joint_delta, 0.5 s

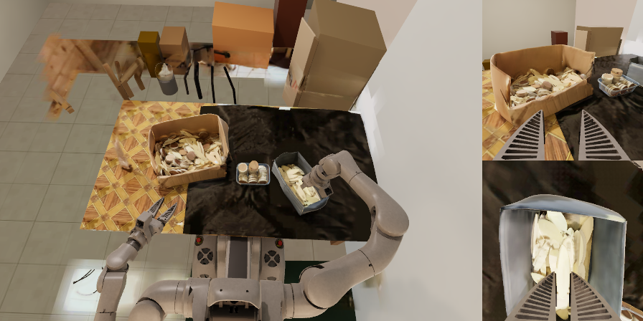R joints 34 -65 -116 -96 -87 66 -1, 515 -333 109, 16 8 -98, -50 87 -1, 21. L joints 137 24 -47 -145 -41 24 -25, 376 326 196, 84 -32 -44, -35 -94 0, 59. Camera 12 -12 1352, 46 1 -89, 3 -100 1

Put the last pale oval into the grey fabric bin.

R490516454513495445498494 L500500500500500500500501
